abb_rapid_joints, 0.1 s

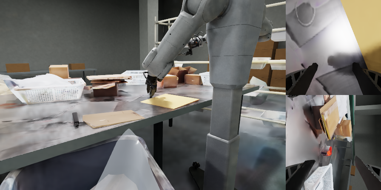R joints -81 -9 77 -108 -11 -26 19, 498 -223 333, 67 66 -34, 24 24 94, 71. L joints 60 -69 -43 -88 56 24 -71, 489 61 25, 39 -12 -91, -87 28 -41, 60. Camera -381 778 266, 78 -59 -21, -61 -80 -2
T_ROB_R: MoveAbsJ [-80.6,-8.8,77.0,-107.7,-11.3,-25.5,18.5], vmax, fine, tool0;
T_ROB_R: g_MoveTo 71.2;
T_ROB_L: MoveAbsJ [59.7,-68.6,-43.3,-87.6,56.0,23.6,-71.0], vmax, fine, tool0;
T_ROB_L: g_MoveTo 60.4;

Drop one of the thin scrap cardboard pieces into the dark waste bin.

T_ROB_R: g_MoveTo 71.9;
T_ROB_L: MoveAbsJ [60.2,-68.0,-43.2,-88.5,55.9,23.9,-71.2], vmax, fine, tool0;
T_ROB_L: g_MoveTo 60.2;
